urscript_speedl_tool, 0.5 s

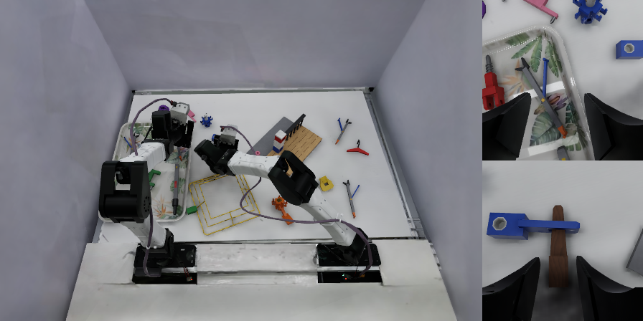R -57 939 597, 15 46 87, 98 7 -21, 42. L -229 859 611, 17 59 79, 96 8 -26, 62. Camera 959, 0 87 50, 100 0 0

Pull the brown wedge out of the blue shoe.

speedl(in_tool([-0.002, 0.002, 0.001, -0.02, 0.00, -0.01]), a=5) # right
rq_move(255) # right
speedl(in_tool([0.000, 0.000, 0.000, 0.00, 0.00, 0.00]), a=5) # left
rq_move(66) # left
